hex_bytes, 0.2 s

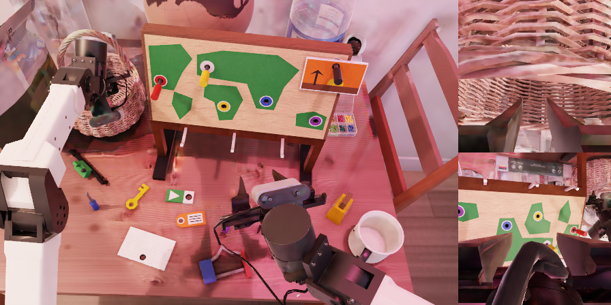R 70 588 304, -25 36 90, -97 -3 -26, 57. L -302 737 631, -23 76 61, -91 5 -40, 25. Camera 849, 3 85 52, 100 -3 0

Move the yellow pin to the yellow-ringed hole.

7138C78C08BC7A885778F7E37F878A800800800B54
